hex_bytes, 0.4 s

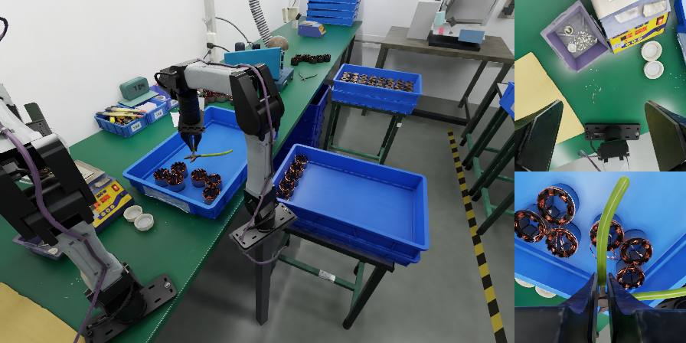R -208 493 696, -9 96 26, 99 7 8, 9. L -496 350 438, -28 88 37, 78 -2 62, 87. Camera 815, 0 65 76, 100 0 0

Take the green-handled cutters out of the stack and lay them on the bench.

5FA6FA77C8227F0763FFF800800800800800800000
